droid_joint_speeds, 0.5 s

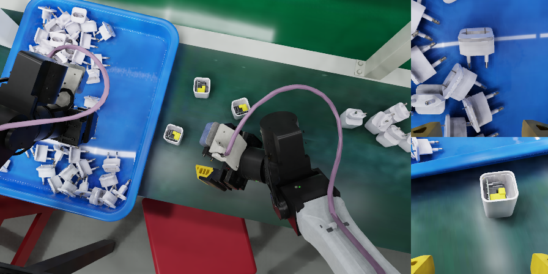R joints 30 111 59 2 -41 -32, 329 -4 70, 10 81 -57, 98 -18 -7, 59. L joints -11 94 64 -44 -3 -9, 340 257 93, 28 -1 -96, -5 -100 -1, 48. Camera 232 -19 771, 18 4 -98, 20 -98 0

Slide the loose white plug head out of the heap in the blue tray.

[0.00, 0.02, -0.01, 0.04, 0.01, 0.01, 0.39, 0.00, 0.01, 0.00, 0.01, 0.00, 0.00, 0.50]
